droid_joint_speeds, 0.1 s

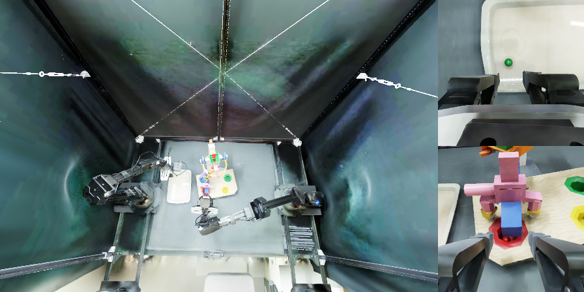R joints 19 58 -46 124 -101 -65, 0 75 76, 87 -2 -49, -4 -100 -3, 37. L joints 51 -20 57 -16 46 62, 150 303 63, -2 -26 -96, -100 1 2, 28. Camera -218 19 1240, 44 -2 -90, 1 -100 2

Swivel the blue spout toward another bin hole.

[0.00, 0.00, 0.00, 0.00, 0.00, 0.00, 0.39, 0.00, 0.00, 0.00, 0.00, 0.00, 0.00, 0.52]
